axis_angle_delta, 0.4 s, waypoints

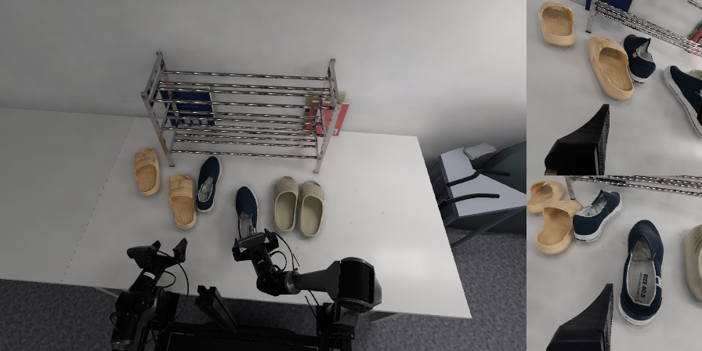R 212 0 113, 78 33 -53, 39 -92 2, 100. L 167 267 123, 91 -14 -40, 1 -94 35, 100. Camera -134 -47 1042, 54 2 -84, 6 -100 2

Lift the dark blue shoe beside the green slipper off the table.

right position: -2.3 1.2 -1.0; rotation: -0.21 0.68 -0.70 2.4
